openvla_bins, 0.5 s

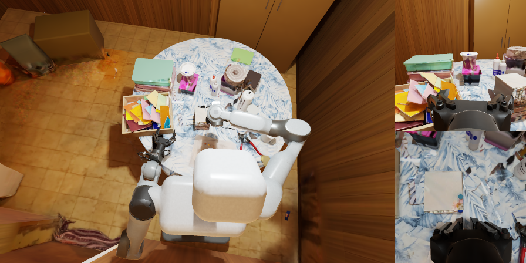R 93 -56 1258, -2 9 100, 100 -4 2, 19. L -179 -19 1213, 20 -80 57, 98 20 -5, 89. Camera 1338, 2 -34 -94

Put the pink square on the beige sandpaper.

122 104 145 128 128 128 51 128 128 128 128 128 128 255
